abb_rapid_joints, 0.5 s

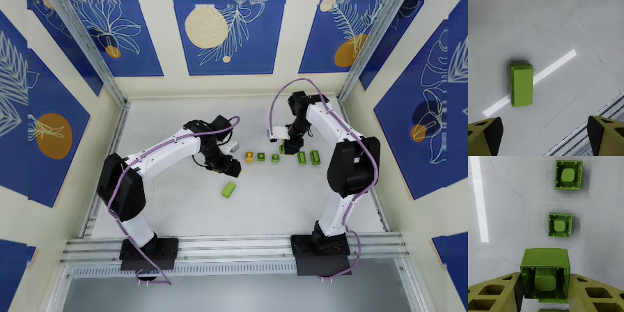R joints 10 109 92 -72 -11 -80, 351 -212 118, -2 19 -98, 100 -1 -2, 31. L joints -41 102 84 -62 20 -15, 241 19 130, -10 -36 -93, -45 -82 37, 63. Camera -113 -5 851, 51 0 -86, -2 -100 -1
T_ROB_R: MoveAbsJ [10.4,108.6,92.0,-72.2,-11.1,-79.6], vmax, fine, tool0;
T_ROB_R: g_MoveTo 30.9;
T_ROB_L: MoveAbsJ [-40.9,102.4,84.2,-61.7,20.0,-14.7], vmax, fine, tool0;
T_ROB_L: g_MoveTo 62.9;

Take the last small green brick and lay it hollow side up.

T_ROB_R: MoveAbsJ [9.2,113.1,90.8,-76.2,2.3,-81.7], vmax, fine, tool0;
T_ROB_R: g_MoveTo 21.0;
T_ROB_L: MoveAbsJ [-51.2,112.0,90.4,-75.1,-1.1,-19.6], vmax, fine, tool0;
T_ROB_L: g_MoveTo 63.5;
